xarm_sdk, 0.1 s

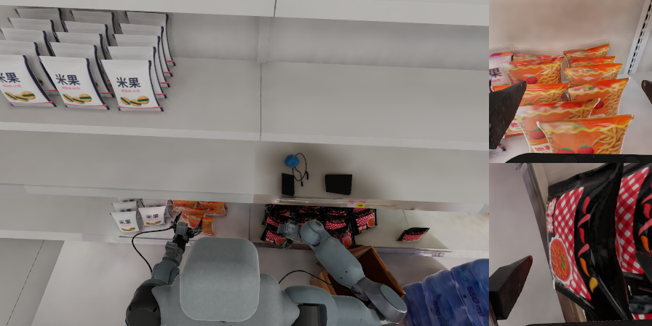R 392 -241 223, 27 29 -92, 95 -23 20, 97. L 413 199 385, 95 -17 -27, -18 -98 1, 101. Camera -82 -36 1602, 55 0 -84, 4 -100 2
right.set_servo_cartesian([392.2, -240.8, 222.6, 167.5, -19.8, 80.7])
right.set_gripper_position(814)
left.set_servo_cartesian([413.3, 199.1, 385.0, 178.3, -74.6, -8.7])
left.set_gripper_position(850)

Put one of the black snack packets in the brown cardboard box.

right.set_servo_cartesian([387.3, -238.5, 205.3, 168.2, -20.1, 80.5])
right.set_gripper_position(812)
